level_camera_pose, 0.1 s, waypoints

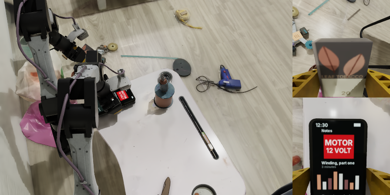R -129 1049 650, 30 94 17, 44 2 -90, 84. L -275 1070 877, 59 81 6, 56 -36 -74, 63. Camera 1346, 0 85 53, 100 0 0
R468762413530594517544502410084 L431767469559581506556464426063

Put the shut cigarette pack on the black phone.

R469762414533593518541503409078 L426762457535593507559483421057
